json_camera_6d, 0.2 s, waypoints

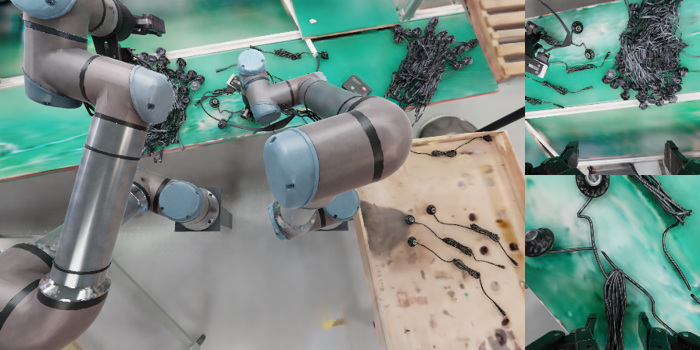R -32 -237 1027, 0 23 97, 50 -84 20, 46. L -291 -340 639, 0 -31 95, -100 2 1, 88. Camera 986, 0 -23 -97
{"right": {"position": [-0.032, -0.237, 1.027], "rotation": [-0.865, -0.490, 0.112, 0.502, -0.842, 0.196], "gripper": 0.046}, "left": {"position": [-0.291, -0.340, 0.639], "rotation": [0.019, 0.950, 0.313, -1.000, 0.017, 0.010], "gripper": 0.088}}

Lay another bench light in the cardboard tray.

{"right": {"position": [-0.034, -0.231, 1.049], "rotation": [-0.865, -0.489, 0.114, 0.502, -0.842, 0.198], "gripper": 0.046}, "left": {"position": [-0.291, -0.340, 0.639], "rotation": [0.019, 0.950, 0.313, -1.000, 0.017, 0.010], "gripper": 0.088}}
